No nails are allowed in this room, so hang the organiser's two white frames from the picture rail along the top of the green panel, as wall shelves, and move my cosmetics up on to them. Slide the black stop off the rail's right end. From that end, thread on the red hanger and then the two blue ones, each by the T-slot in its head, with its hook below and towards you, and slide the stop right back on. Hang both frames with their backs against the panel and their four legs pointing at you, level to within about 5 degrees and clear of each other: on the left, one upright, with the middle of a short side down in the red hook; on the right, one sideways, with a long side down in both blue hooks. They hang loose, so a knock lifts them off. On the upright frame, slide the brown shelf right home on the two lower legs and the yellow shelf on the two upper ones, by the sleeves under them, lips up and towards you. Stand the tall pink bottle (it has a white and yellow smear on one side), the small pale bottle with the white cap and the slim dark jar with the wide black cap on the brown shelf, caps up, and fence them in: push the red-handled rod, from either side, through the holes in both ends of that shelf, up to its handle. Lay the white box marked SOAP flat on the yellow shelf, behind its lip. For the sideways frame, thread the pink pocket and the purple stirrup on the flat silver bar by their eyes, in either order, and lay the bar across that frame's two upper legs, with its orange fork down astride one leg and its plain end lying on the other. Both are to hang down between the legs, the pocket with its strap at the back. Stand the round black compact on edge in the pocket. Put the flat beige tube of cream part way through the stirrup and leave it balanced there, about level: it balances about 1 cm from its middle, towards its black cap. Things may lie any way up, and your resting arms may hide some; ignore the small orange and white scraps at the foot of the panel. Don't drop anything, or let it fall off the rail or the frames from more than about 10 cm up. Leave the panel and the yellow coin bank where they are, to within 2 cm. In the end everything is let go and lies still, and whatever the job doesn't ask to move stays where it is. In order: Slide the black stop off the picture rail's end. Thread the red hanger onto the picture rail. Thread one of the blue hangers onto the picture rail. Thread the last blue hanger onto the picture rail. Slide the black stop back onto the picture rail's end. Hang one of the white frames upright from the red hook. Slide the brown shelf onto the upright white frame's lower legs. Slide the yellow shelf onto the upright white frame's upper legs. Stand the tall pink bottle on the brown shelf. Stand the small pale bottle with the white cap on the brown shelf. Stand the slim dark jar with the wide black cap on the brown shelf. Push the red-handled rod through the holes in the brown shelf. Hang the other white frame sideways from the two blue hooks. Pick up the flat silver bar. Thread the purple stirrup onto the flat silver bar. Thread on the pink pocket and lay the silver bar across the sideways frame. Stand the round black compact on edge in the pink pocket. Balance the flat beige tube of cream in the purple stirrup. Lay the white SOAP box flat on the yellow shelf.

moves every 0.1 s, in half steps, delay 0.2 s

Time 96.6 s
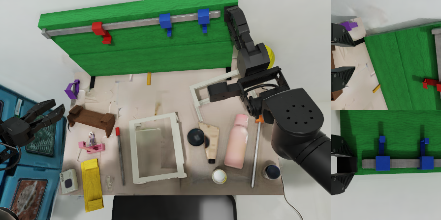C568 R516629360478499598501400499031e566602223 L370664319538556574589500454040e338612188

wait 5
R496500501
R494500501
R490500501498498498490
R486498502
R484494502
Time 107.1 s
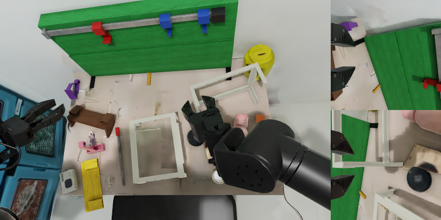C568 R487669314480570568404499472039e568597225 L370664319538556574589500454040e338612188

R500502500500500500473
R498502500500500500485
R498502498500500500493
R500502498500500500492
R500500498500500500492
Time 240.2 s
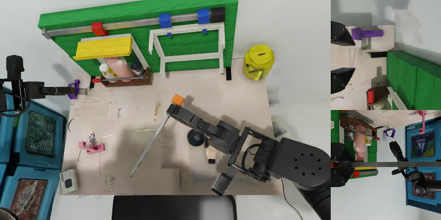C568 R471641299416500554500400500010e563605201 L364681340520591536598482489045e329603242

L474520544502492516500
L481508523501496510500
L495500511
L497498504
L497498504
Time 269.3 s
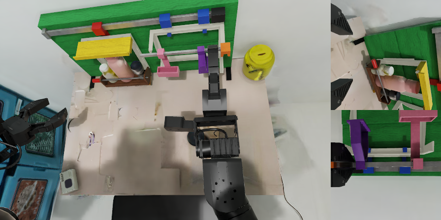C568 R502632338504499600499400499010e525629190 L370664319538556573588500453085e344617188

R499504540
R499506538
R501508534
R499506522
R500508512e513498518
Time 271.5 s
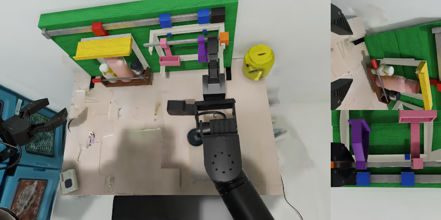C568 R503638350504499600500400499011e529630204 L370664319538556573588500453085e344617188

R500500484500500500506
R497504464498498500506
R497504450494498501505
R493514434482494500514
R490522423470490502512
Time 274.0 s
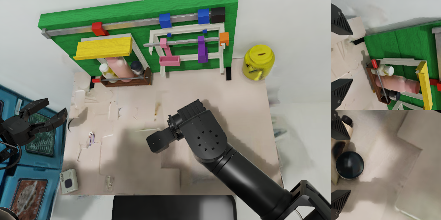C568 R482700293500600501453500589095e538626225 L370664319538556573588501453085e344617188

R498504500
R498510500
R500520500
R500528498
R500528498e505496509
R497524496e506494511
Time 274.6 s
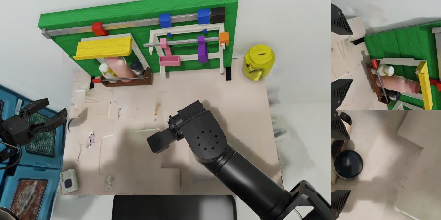C568 R482703293500600501453499588095e538626225 L370664319538556573588501453085e344617188

R504514499
R502510498
R502506500498500500483
R500504500498500500483
R500502500500500500460
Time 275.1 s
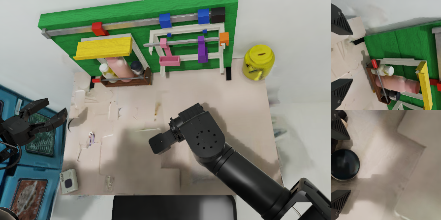C568 R482707293500600501453500588094e538625226 L370664319538556573588501453085e344617188

R500502500500500500460
R500502500500500500460
R500502498500500500460e507496505
R500502498500500500460e507496505
R502502498500498500460
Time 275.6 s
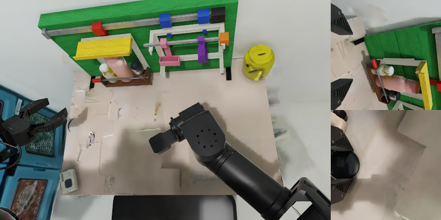C568 R482707293500600500453500588053e538625227 L370664319538556573588501453085e344617188

R502502498500500500460
hold
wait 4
R500490498
R500478498
R498452502
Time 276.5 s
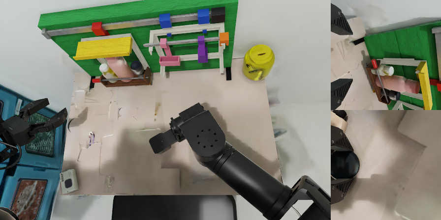C568 R482707293500600500453500588053e539624227 L370664319538556573588501453085e344617188

R501434504
R499416510506498503490
R498408516509498505490e537474517
R496416519524500511490e552468493
R495424523541498517490
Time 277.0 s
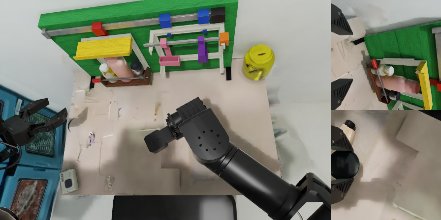C568 R482691293498600502453497588053e545621225 L370664319538556573588501453085e344617188

R493444509549496522490
R495456507556496527490
R496466499554496529490
R500470498554496527490
R498472500552494529490
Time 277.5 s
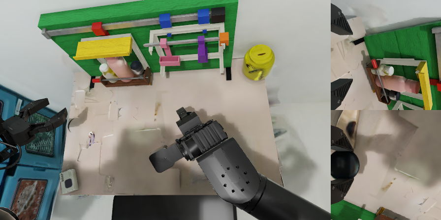C568 R479676300479587544457451576053e558612214 L370664319538556573588501453085e344617188

R498474500551494532490
R501476504549494532490
R497478506547492534490
R498474514546492538490
R499472520546492540490
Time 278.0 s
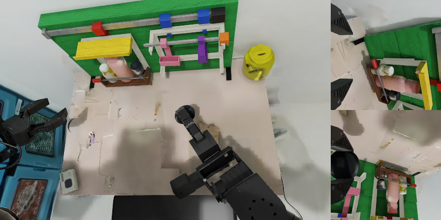C568 R477664303454543578477410536053e566602201 L370664319538556573588501453085e344617188

R496468527542492545490
R492466531539490547490
R491462540531490552490
R489462542526490557490
R488460544518492560490
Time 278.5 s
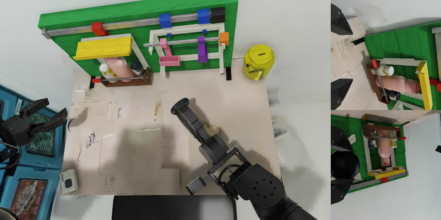C568 R474654307440487579518402498053e557612204 L370664319538556573588501453085e344617188

R488464546508492561490
R488466546498494563490
R486470546490498562490
R485474540480502561490
R487478536474504560490
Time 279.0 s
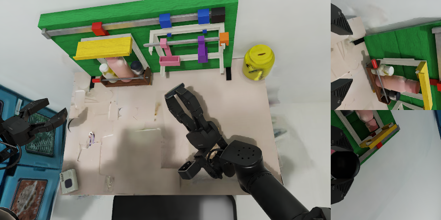C568 R472645316455450574568427493053e539626219 L370664319538556573588501453085e344617188

R488482532467508555490
R490488530463510553490
R491488523461514552490
R491490523458518548490
R492492527459518542490
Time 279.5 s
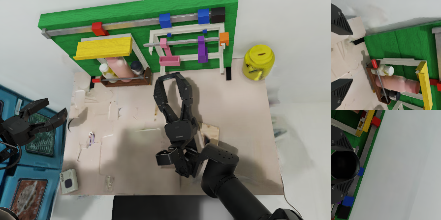C568 R470641326487459590595470500053e526631217 L370664319538556573588501453085e344617188

R491496536462516535490
R491512556475512524490
R489526570488508516490
R498532563495504507490e483502571
R500524546e503496566
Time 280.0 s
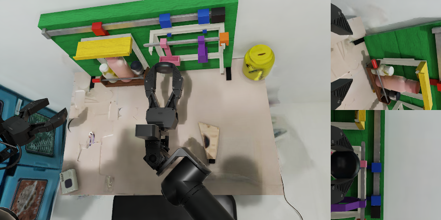C568 R468645336508489599600498492053e515634209 L370664319538556573588501453085e344617188

R498508527
R497498510
R498494502
R500496502
R500496502
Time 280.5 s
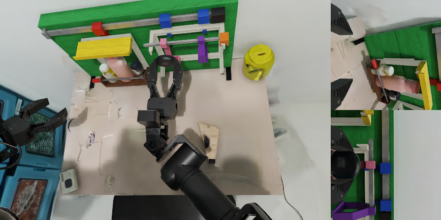C568 R468649344509490599600500491053e513634219 L370664319538556573588501453085e344617188

R500496502
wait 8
R501500506
R501502510496502501490
R501502520494502501490
R501498526494502501490e512494531
R504498528e515492538
R500496526
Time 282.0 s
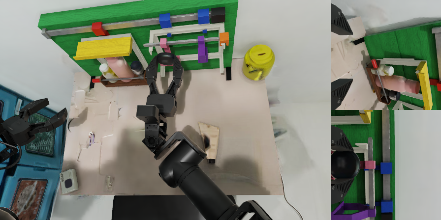C568 R468650347511494599599501489053e513634221 L370664319538556573588501453085e344617188

R500506518
R500512512498500500490
R501516506496500501490e508496517
R500516502e515494518
R498510500498498498490
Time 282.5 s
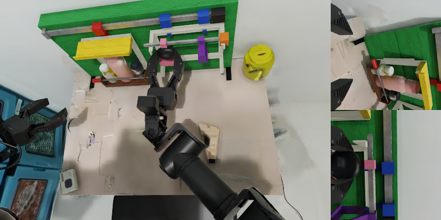C568 R468651351511495599599501489053e514633226 L370664319538556573588501453085e344617188

R498512500
R500512500
R500512500498500498490
R498510500e510496513
R498508500e512494515
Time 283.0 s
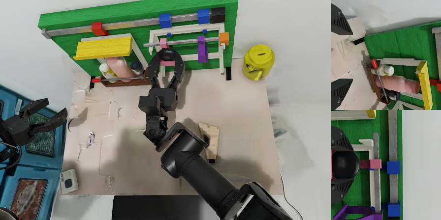C568 R469654351511497599599501489053e515632229 L370664319538556573588501453085e344617188

R500504500
hold
hold
hold
hold
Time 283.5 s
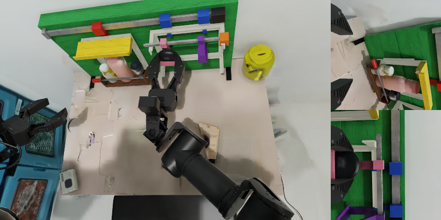C568 R468655351511497599599500489053e516631231 L370664319538556573588501453085e344617188

R500500500498500500530
R500500500500500500530
R499500492500500500527
R498502484500500500511
R495502464502496498500
R495500450502494498500e532498482
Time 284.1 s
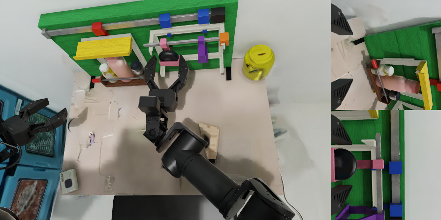C568 R468655351511498599599501489080e517631230 L370664319538556573588501453085e344617188

R498496438509482493500e555492474
R497486432517470490500
R508488426522460483500
R508482424527450478500
R519492429526448470500
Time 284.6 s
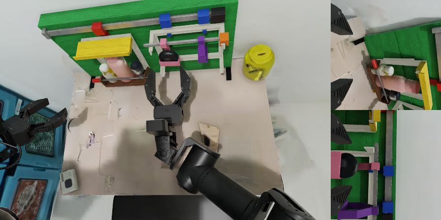C568 R468651337494487599600495505082e528629225 L370664319538556573588501453085e344617188

R521498435526448468500
R525498442526450466500
R525502448525452464500e547464518
R528506454523454461500e539464523
R533510461523456459500
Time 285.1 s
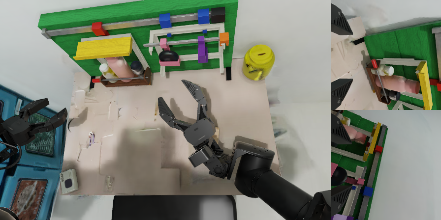C568 R470648318444473578582465546082e547620226 L370664319538556573588501453085e344617188

R534512465522456457500
R532518469520456455500
R532522471520458453500
R533524475520460453500
R533528477520462451500
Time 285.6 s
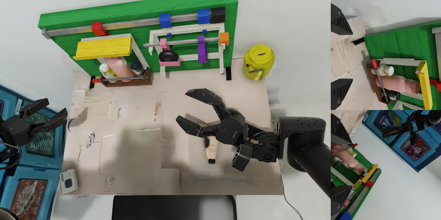C568 R477653305408493538532428562082e556608235 L370664319538556573588501453085e344617188

R532532480519464449500
R532534480517464449500
R530536480517466447500
R528540482517468445500
R526544482517470445500
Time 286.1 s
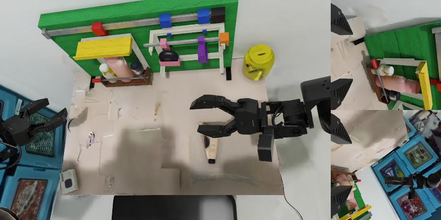C568 R484662298405530510480418553082e562598242 L370664319538556573588501453085e344617188

R524548483517472445495
R524552483515472444495
R520556483514474442500
R518556485514476442500
R514560484512476442500
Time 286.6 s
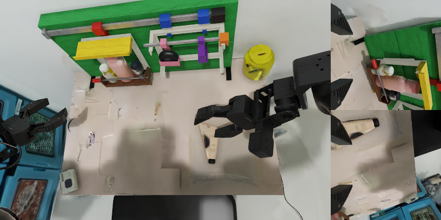C568 R492676293433574495428438531078e566589243 L370664319538556573588501453085e344617188

R512564484514478442500
R504562485513482446500
R502562482511484448500
R498550484507488463500
R492534485505490477500
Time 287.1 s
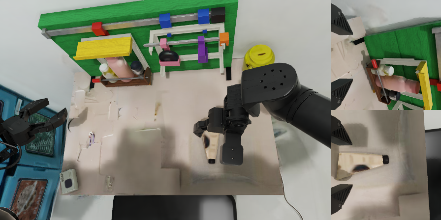C568 R498693291484599498402484511077e564591245 L370664319538556573588501453085e344617188

R501516496502496488500e488522498
R495504495e495512495
hold
hold
hold
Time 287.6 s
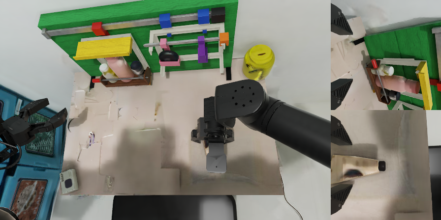C568 R498699289499600500400499505077e560597247 L370664319538556573588501453085e344617188

R502508500
R502512500
R500522500
R500532500
R500532498
R499528496
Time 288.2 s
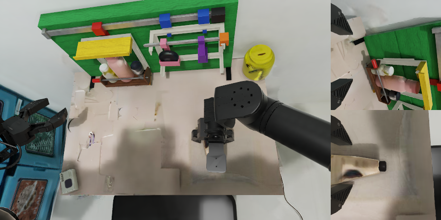C568 R498703289499600501400499505077e559598247 L370664319538556573588501453085e344617188

R499518496
R501512496
R500508498500500500482
R500506498500500500482
R500504498500500500460
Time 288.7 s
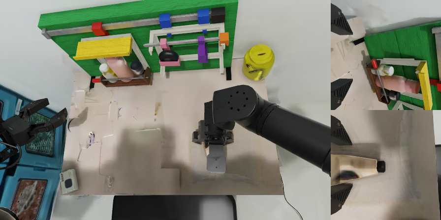C568 R498707289499600500400499505073e557600248 L370664319538556573588501453085e344617188

R500502500500500500460
R500502500500500500460
R502502498500500500462
R502504498500500498467
R502504498500500498467
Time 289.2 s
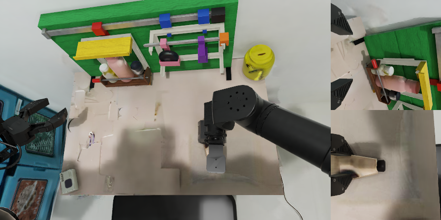C568 R498707289499600500400499505033e557600248 L370664319538556573588501453085e344617188

R502504498500500500467
R502504498
R504504497
R504504497
R504504497
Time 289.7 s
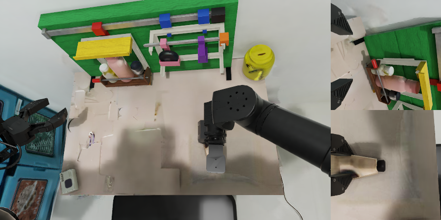C568 R497707289499600501400499505033e557600248 L370664319538556573588501453085e345618187

R504504497
R504504497
R504504497
R504504497
R502492498 L515494494501498496492
R500480498 L528488486503498494492
R485458506501504508490 L559474470505496489485
R472442516502506516490 L581462459506494485489
R451432527504512530490 L598454448508494481484
R430426534504516542490 L601452444507492479488
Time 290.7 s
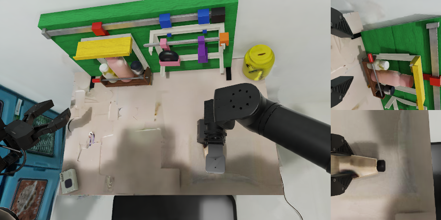C568 R495700289494600500400494508033e559598246 L380659314539551577590496457072e351617180

R422420539504518548490 L605452443507492479484
R416418538505520552490 L605452443508494481489
R414416538503520552490 L605450443507494479484e520452441
R414418536503520552490 L605450441507492479489e505446449
R414416538503522552490 L603458442505494479488
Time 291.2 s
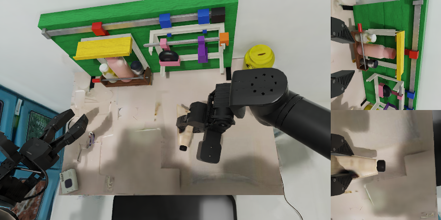C568 R475681298455589507413455521033e563594243 L403648302541539583591484463053e364613165

R414418534503520552490e495524480 L600460446505494479493
R412418534503520552490e487534482 L579470469504496483495e493488493
R410418532501520554490 L565482487502498488500e474508516
R415422532503518552490 L543494504
R421426531502518548490 L526500513
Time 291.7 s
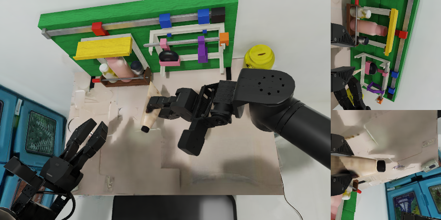C568 R450657309419554523455417533033e562599240 L426637292540527588590472467040e366605157

R442448522501514534490 L508502511e477516523
R461466511499508522490 L503502504e468506518
R481482507500504512490
R494494503
hold
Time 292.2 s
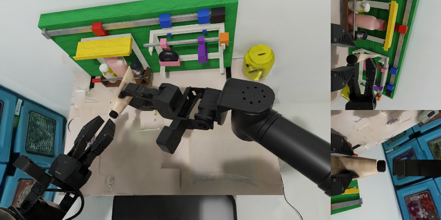C568 R437644314410529532483408535033e557606239 L429638293541527587590471467039e362609162

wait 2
L503502506
L506506511
L511512523500498500500
L517516534
L522514541e500546548
